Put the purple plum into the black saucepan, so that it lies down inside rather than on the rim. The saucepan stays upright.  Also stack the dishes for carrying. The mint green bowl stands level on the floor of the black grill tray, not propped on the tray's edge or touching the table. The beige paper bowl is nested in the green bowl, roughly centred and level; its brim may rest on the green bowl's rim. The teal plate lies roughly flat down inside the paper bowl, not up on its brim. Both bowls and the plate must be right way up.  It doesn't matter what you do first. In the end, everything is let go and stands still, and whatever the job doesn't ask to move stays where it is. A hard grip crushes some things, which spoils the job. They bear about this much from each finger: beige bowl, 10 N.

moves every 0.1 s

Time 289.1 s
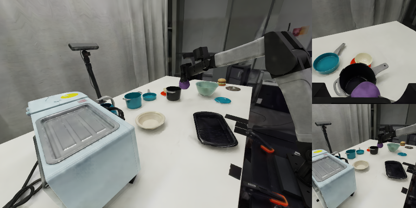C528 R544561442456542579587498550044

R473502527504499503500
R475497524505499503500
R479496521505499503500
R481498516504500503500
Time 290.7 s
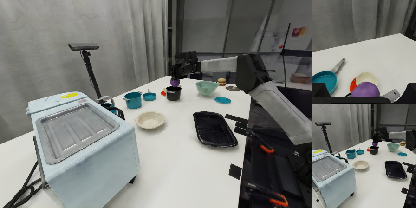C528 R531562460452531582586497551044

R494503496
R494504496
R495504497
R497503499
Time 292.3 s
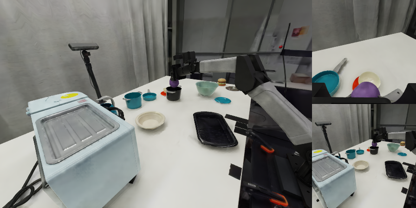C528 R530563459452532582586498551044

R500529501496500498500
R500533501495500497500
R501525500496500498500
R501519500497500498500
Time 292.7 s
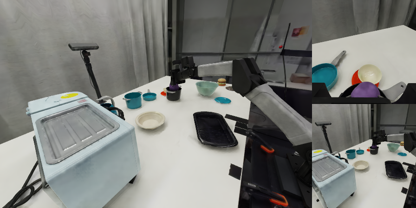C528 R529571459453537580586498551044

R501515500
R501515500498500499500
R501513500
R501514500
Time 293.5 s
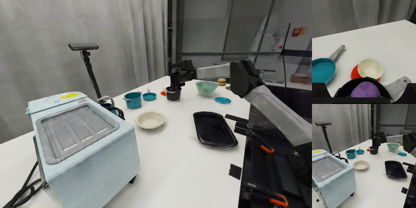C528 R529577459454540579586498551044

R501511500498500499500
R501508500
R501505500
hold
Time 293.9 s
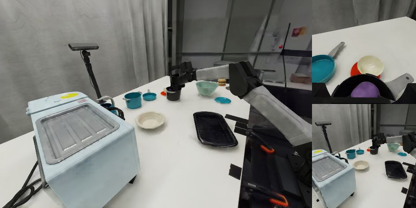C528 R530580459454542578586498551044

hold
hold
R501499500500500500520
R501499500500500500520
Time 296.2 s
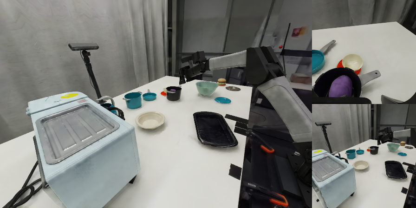C528 R549569457456546577583488555064

R537494487499490488500
R528484491502492491500
R533480493503492491500
R535482491502491490500
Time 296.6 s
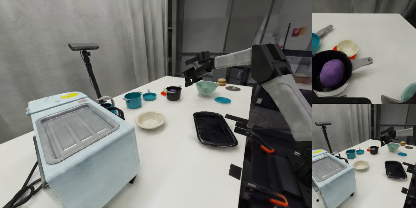C528 R560571455457554572578482560064

R539486488501490488500
R530486492502492491500
R530487492502492491500
R528488491501491491500
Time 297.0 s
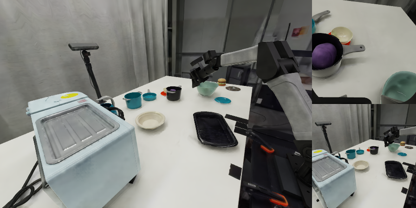C528 R570572454459560569573476564064

R527487490501491491500
R526484493503492492500
R519481495504494495500
R514480494504494496500
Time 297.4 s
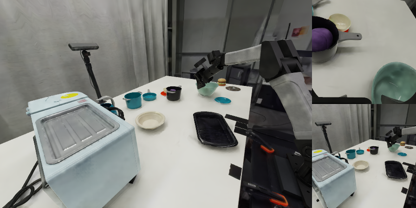C528 R579574452461565565568472568064

R512482493503494496500
R512484493502495496500
R512485494502496497500
R511483495503496497500
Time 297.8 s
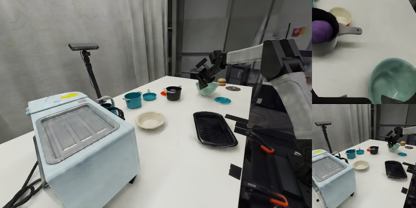C528 R583574451462568563564470571064

R510482496504496498500
R510482496503496498500
R509482495503496498500
R506481496503497499500
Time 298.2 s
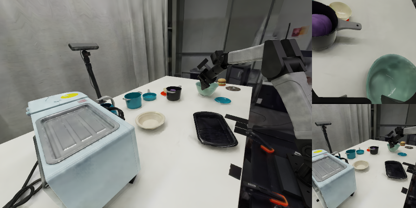C528 R585575451463569562562469572064

R503479497504497500500
R501479497504497500500
R501479497504498501500
R501479497504498501500
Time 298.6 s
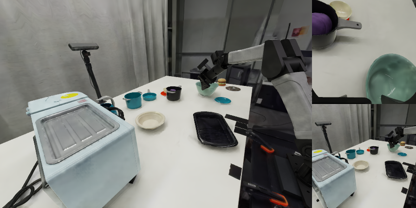C528 R586575451463570561562469572064

R501479497504498501500
R501482497504498501500
R501490498
hold
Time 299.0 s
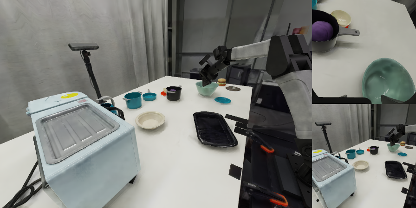C528 R586568450461566564561466572064

R500508500
R500508500
R500505501
R500503501
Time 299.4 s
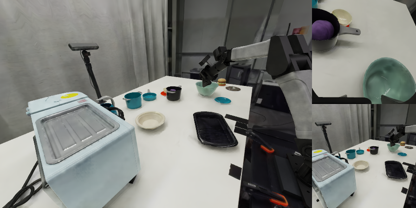C528 R586569450461566564560467572064

R500503501
R500504501
R500503501
R500504500
R500504500
R499511505499500499479
R498518510499500499479
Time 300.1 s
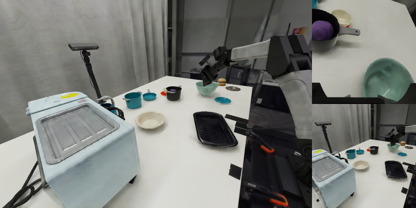C528 R586569450461566564560466572044

R498525514499500499493
R497530517499500500507
R498521514
R498514514
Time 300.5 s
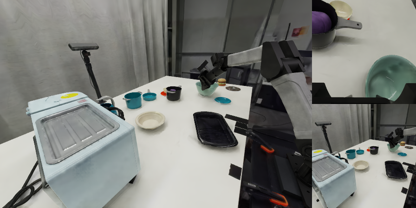C528 R586578453461568562560468573045

R498507514
R497507515
R498507511
R498509510
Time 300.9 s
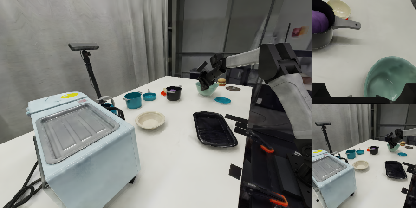C528 R585580455461567563560467573045

R498508511
R498508512
R498508511
R498509511
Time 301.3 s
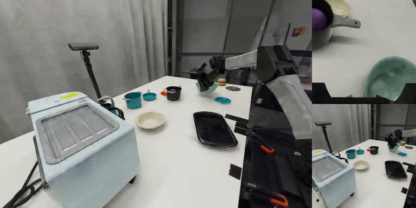C528 R585582456461567563560467573045

R498507510
R498505509
R498502507
R499501507
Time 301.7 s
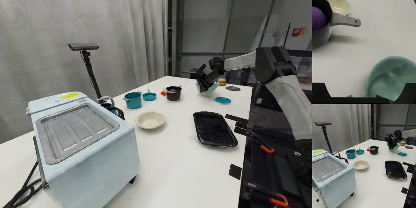C528 R585584457461567563560467573045

R499501507
R499501507
R499502505
R499503503
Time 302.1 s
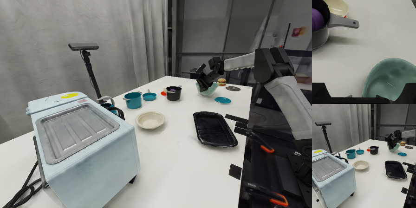C528 R585583458461567563560467572045

R499501502
R500500501
hold
hold
hold
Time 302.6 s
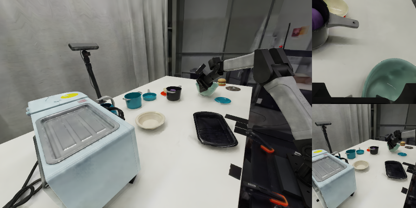C528 R585584459461566563560467572045

R500500499500500500460
R500500500500500500460
R500500499500500500471
R500499499500500500493
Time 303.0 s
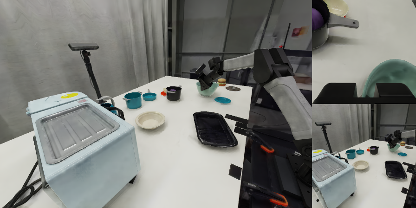C528 R585584459460566563560467572004

hold
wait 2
R499490497
R498481494
R497467490
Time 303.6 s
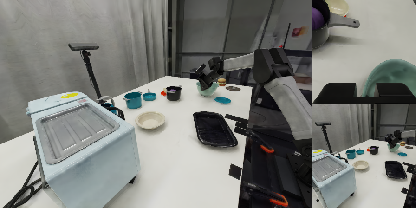C528 R585584458461568562560468573004

R496454488
R496445488
R495438492505501500496
R496440497508501501496
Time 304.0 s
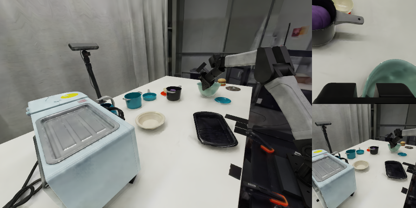C528 R586580453462572558560472575004

R495445501510501501496
R495455501509501501496
R495462501507501500496
R495464500507501500496
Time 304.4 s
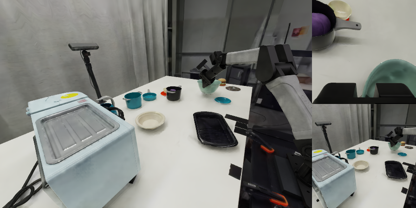C528 R585576454461571559560471574004

R496464501507501500496
R496469500506500500496
R497476500505500500496
R499487500
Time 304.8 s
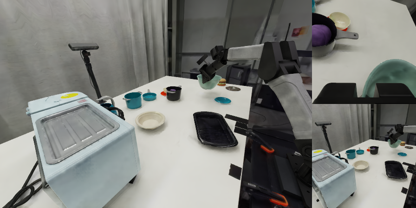C528 R584567454460566563561467572004

hold
R501506500
R501507499
R500507499
R500507499
R500507499
R500507499
R500507499
R500507499
R500507499
R496507487
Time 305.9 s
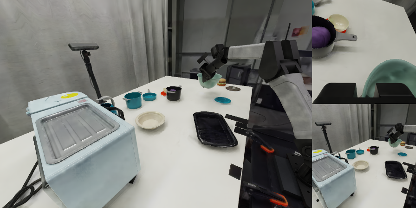C528 R584567454461566564561466572004

R491508474498501500496
R487503462498502500496
R484490459
R485482460503503501496
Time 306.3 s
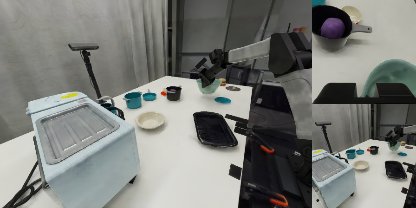C528 R580572442462569561560468573004

R488482461503504501496
R489489461502505501496
R490495460501505501496
R494498471500504500496
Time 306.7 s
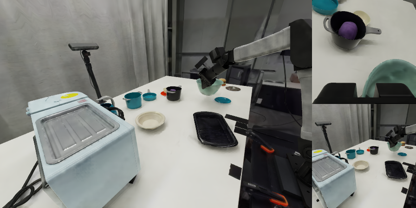C528 R575569428463568563562467571004

R494497471500504500496
R493495469501504500496
R490496461501504501496
R492494473502503501496
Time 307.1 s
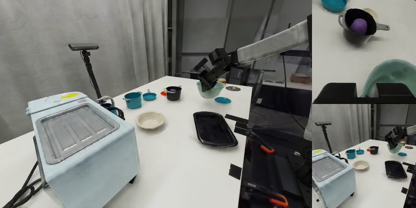C528 R571570417464568563563468571004

R493494473501504501496
R493497470501505500496
R491499461500505500496
R492497472501504501496
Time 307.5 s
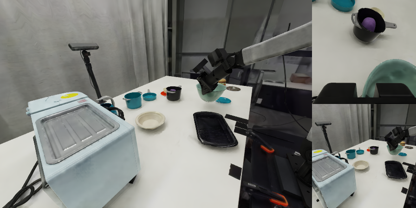C528 R568570406465569564564468570004

R494496473501505501496
R494498471501505501496
R491500462500505500496
R493499472500504501496
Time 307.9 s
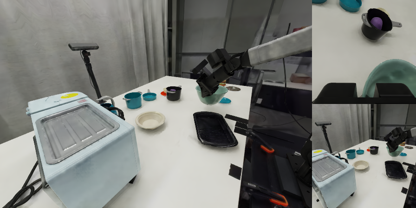C528 R564569395466568565565467569004

R495499473501505501496
R496502469500506500496
R492503461499505500496
R495501471499505500496
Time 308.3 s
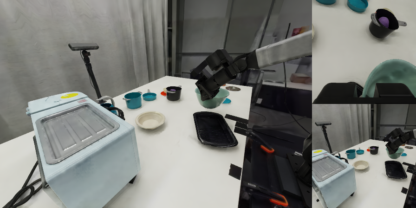C528 R560569386467568565566467568004

R497501472500506500496
R497502469500506500496
R494504460499506499496
R497503472499505500496
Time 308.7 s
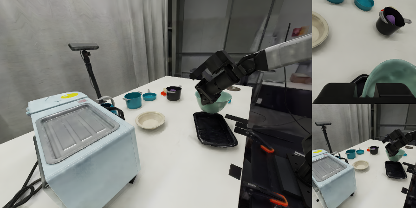C528 R557569374468568565567467567004

R497503474500506500496
R497504470500507500496
R493506461500506499496
R497504473500506500496
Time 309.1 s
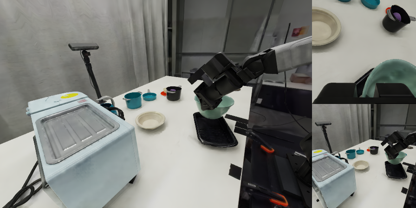C528 R553569362469569566567467566004

R499509477500507501496
R500513478501507500496
R499515477500506499496
R501518485500505499496
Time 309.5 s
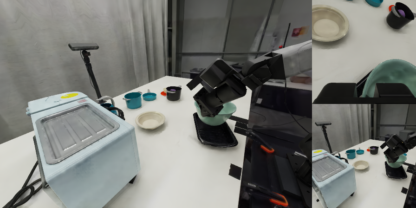C528 R550572354470568567570468564004

R504520494500505499496
R505519497500504498496
R503519499500503498496
R502519500
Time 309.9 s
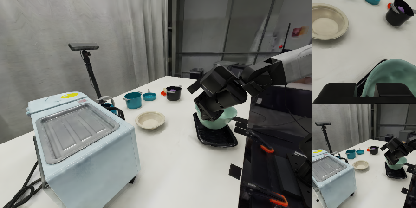C528 R550575353471567568572469562004

R503519500499501497496
R504520499499501496496
R503519500499501496496
R504519500499501496496
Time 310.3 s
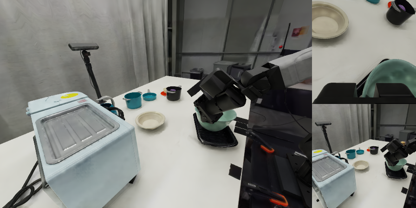C528 R550578353471567568573469561004

R504519500499501496496
R504520500499501496496
R504518500499501496496
R504516499499501495496
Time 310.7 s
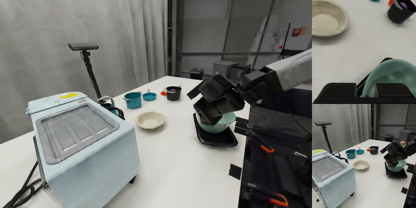C528 R550580353471567568573469561004

R504513500499501496496
R504511500499501496496
R503510500499500497496
R503510500499500497496
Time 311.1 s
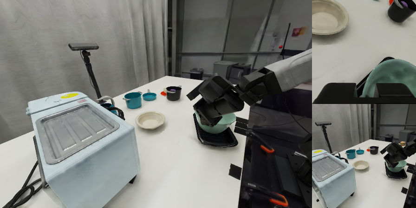C528 R551581352472567568572468561004

R503509500499501497496
R503506500
R502503500
hold
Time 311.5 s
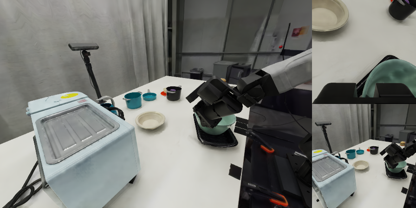C528 R551583352473568568572467561004

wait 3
R501500500500500500526
R501500500500500500526
R500500500500499500521
hold
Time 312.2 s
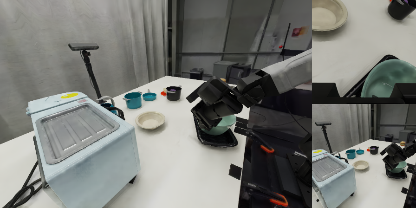C528 R552583353474568568572467561030

hold
hold
hold
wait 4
R499488492499500500508
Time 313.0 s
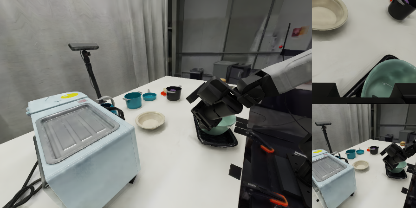C528 R552583352474569568571466561032

R499476485499500500508
R487459487498501505500
R469440496498504513500
R460451512496506517500
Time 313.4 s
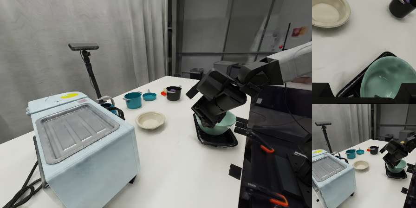C528 R551574349476572565571467563039

R457472521493506517500
R461495526489505513500
R473503520490504508500
R471502520490503510500
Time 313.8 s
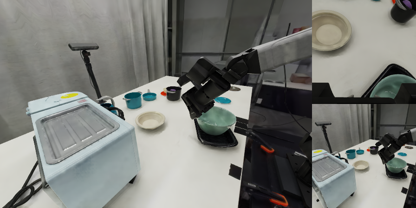C528 R542572355472575560577480561039

R465499524490503512500
R460500531490504513500
R470500522492503510500
R470500521491503510500
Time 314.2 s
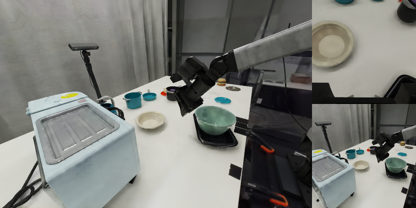C528 R533574363468578554580492560039

R466500525490503510500
R462501532489505511500
R473503522491504508500
R474504520491503509500
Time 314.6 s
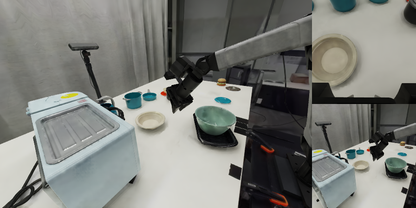C528 R524575372464579549582503557039

R473502520491503509500
R472502524491504509500
R476503521491504508500
R482502514493503506500
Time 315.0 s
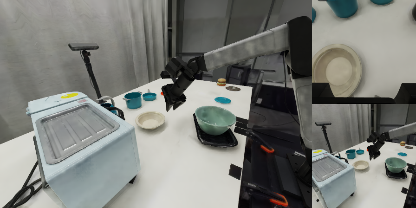C528 R517577378460580544583513554039

R484501512494503505500
R486500511495503505500
R486501512496503505500
R489502512496503504500
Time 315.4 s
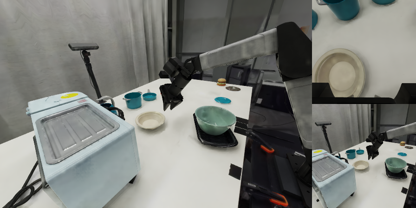C528 R514577380457580541583518552039

R489502512496503503500
R489501511496503503500
R489501511496503503500
R491501510497503503500
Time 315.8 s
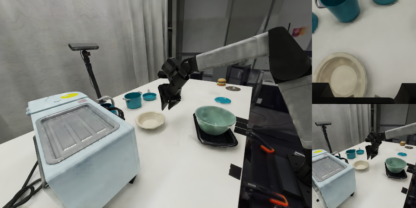C528 R512577382456581539584520551039

R493501508497502502500
R495501506498502502500
R495500506498502502500
R496500505499502502500
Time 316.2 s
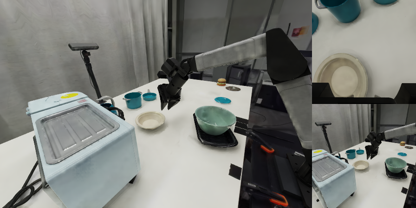C528 R511578383456581538583522551039

R496500506499502501500
R497500505
R499501503
hold
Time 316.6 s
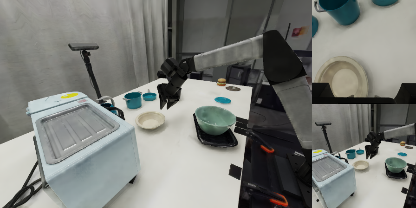C528 R510578384455581539584523549039

hold
hold
hold
R496508502
R493515503
